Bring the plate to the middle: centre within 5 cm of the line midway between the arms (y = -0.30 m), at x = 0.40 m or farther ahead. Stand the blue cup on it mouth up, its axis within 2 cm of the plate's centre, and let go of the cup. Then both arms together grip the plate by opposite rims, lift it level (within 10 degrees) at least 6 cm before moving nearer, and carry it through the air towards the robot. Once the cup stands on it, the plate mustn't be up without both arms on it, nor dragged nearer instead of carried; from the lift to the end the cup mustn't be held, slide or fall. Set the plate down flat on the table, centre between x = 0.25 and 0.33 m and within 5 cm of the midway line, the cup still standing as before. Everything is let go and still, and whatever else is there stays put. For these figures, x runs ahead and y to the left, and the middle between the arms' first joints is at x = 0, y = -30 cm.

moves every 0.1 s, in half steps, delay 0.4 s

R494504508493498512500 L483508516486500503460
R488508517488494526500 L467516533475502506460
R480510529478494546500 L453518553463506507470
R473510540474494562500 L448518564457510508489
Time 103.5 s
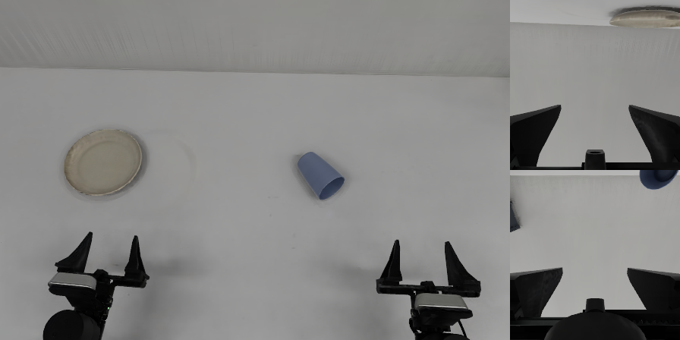C561 R577675306504485599400500504088 L431683312509499600400504509088

R470510544468498572500 L443522570453512503500
R468512547465502576500 L440526568452512499500
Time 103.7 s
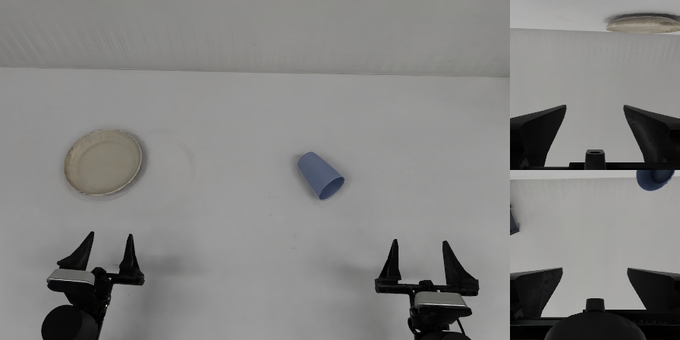C561 R576676307503489599400496503088 L429686314507506600400504507065

R467516549462508579500 L440534566451510493500
R465522550459512578500 L439538564450508490500
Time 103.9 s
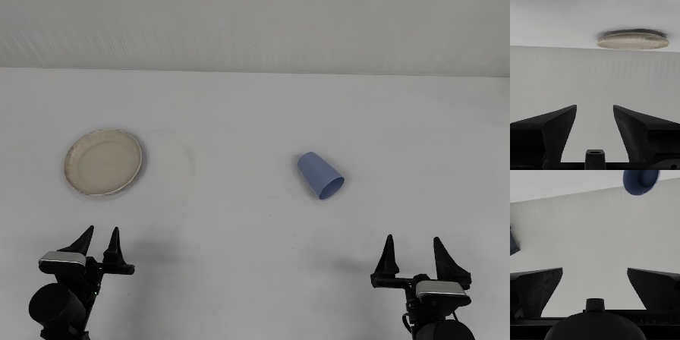C561 R574677310501498600402482501088 L423688319507521598400504507046

R465524550459518576500 L439540564453508483500
R464524548456524574500 L439538562453506476500
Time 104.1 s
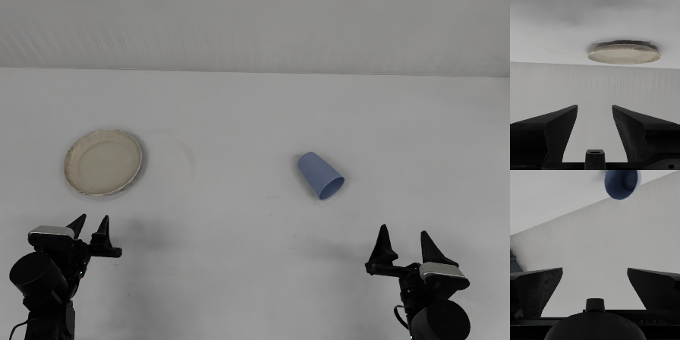C561 R570678314499510600408460503088 L417690326509536593400505508044

R464524548455530571500 L441540562454504470500
R464524548454534567500 L444540559457502465500
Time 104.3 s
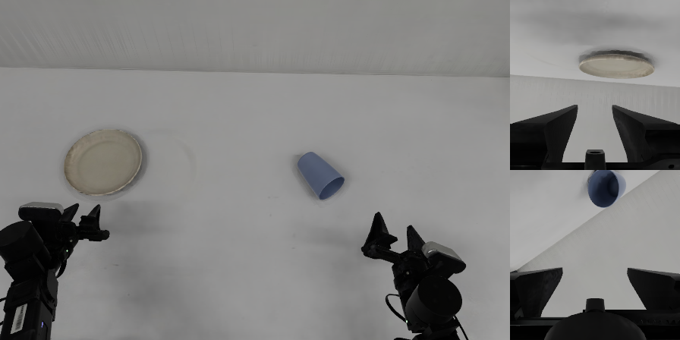C561 R567680319497523597420440511088 L410693333512550585401509509044

R467526549452540563500 L444540559459500460500
R464528548451544561500 L446538556460498456500
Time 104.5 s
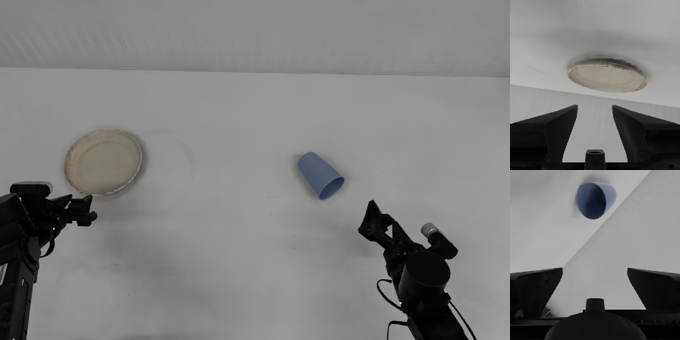C561 R563681324495535593437426524088 L403696340516562577402516508044

R462530546450548557500 L446538556465496451500
R461532544451552553500 L450538555467494448500
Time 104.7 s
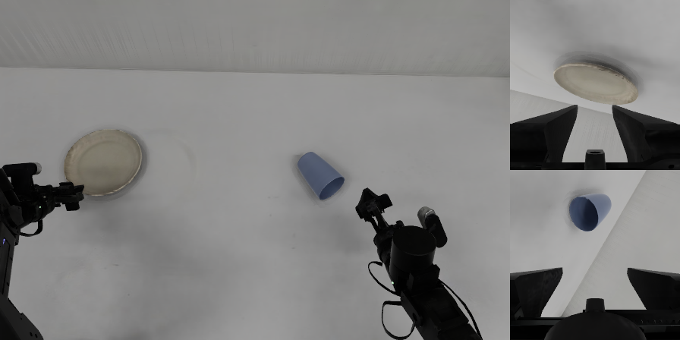C561 R559683329494547588457419540088 L396699347522571567404526504044

R463532544449558545500 L459534545474492451500
R463534542448562541500 L473528533477490456500
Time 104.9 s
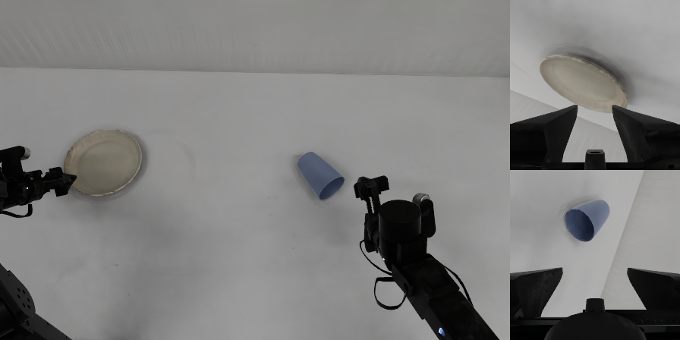C561 R556684335493559580479420557088 L390702354530576558407538499044

R463534542451568535500 L493516514487494472500
R464536540449570529500 L508510498492498483500
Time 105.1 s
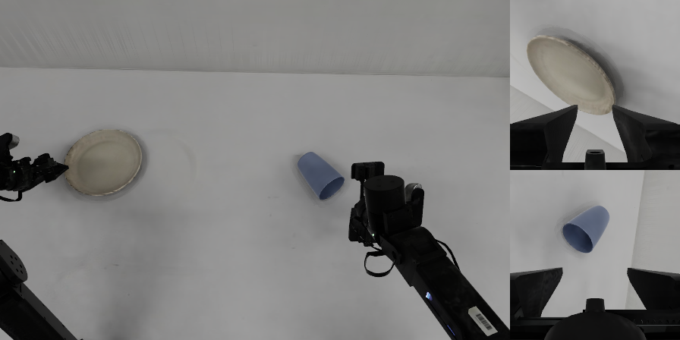C561 R552686340493570571502428570088 L383705361539576552413549493044

R466536537451572520500 L509504496498500490500
R469536534452572514500 L506506499499502494500
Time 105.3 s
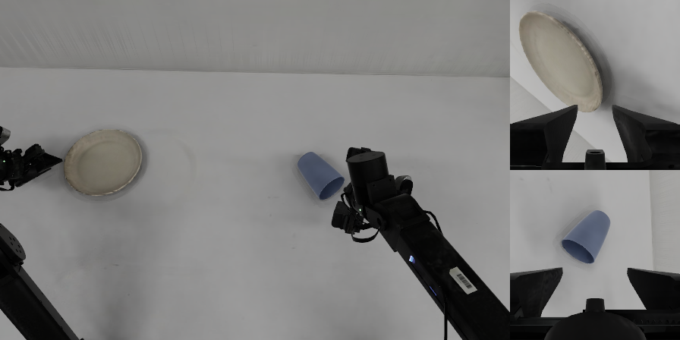C561 R548688345494579561524442578088 L378708366547574547421559486044

R480532519461560508500 L506508499
R491532504467546502500 L506508499
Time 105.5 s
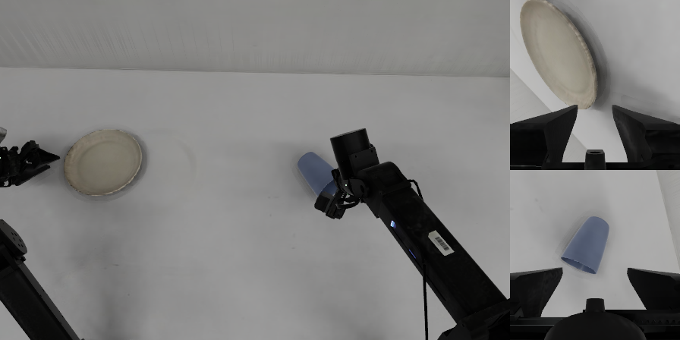C561 R543690351496587550546457578088 L376709367551573546425564482044

R498522492479526499500 L506508499
R503520487487512497500 L502504500
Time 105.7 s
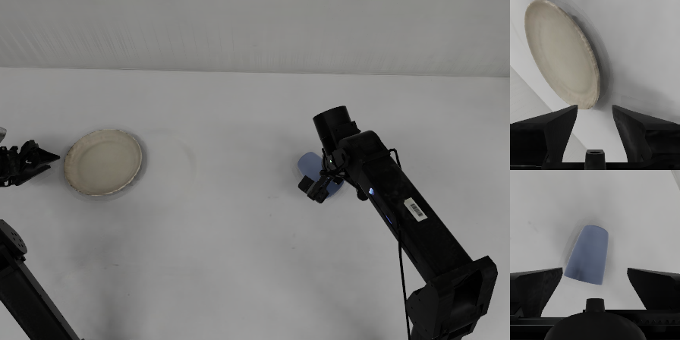C561 R539692357499592539564471571088 L377708367551573546426564482044

R505514488491504496500
R504514493493502498500
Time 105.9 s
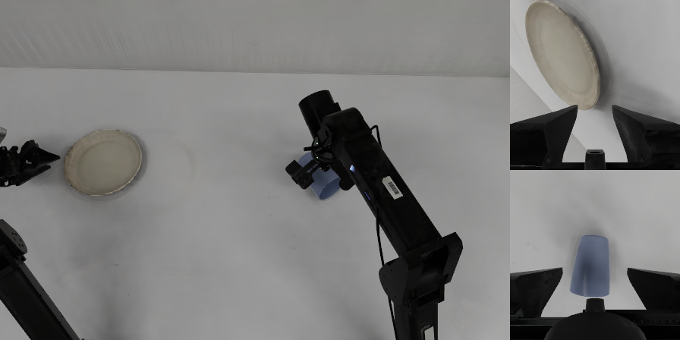C561 R536693361502595530577479561088 L377709367552572545426565481044

R504516493493502498500
R505516495493502498500
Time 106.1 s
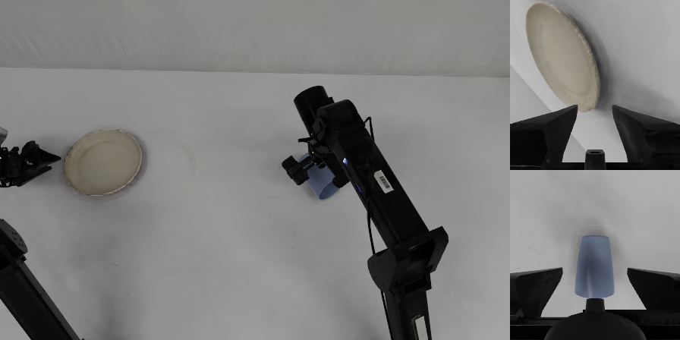C561 R536694361504597525581482556088 L377709367553572545427565482044

R503512497
R503508497
